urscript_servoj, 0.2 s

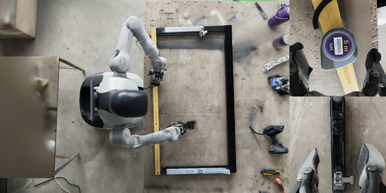R joints -69 -69 77 -104 -67 1 77, 490 -210 23, 54 17 -82, 30 -95 0, 71. L joints 24 -15 -10 -129 36 -47 -49, 245 194 65, -8 -35 -93, -97 23 0, 99. Camera 202 8 1964, -2 1 -100, 100 0 -2
servoj([-1.2047, -1.2005, 1.3447, -1.8232, -1.1678, 0.0190, 1.3482]) # right
rq_move(105) # right
servoj([0.4269, -0.2647, -0.1795, -2.2515, 0.6201, -0.8265, -0.8562]) # left
rq_move(44) # left

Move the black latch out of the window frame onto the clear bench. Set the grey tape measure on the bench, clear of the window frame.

servoj([-1.1767, -1.2118, 1.3235, -1.7667, -1.1776, 0.0156, 1.3451]) # right
rq_move(107) # right
servoj([0.4467, -0.2989, -0.1600, -2.2456, 0.6495, -0.7913, -0.8808]) # left
rq_move(47) # left
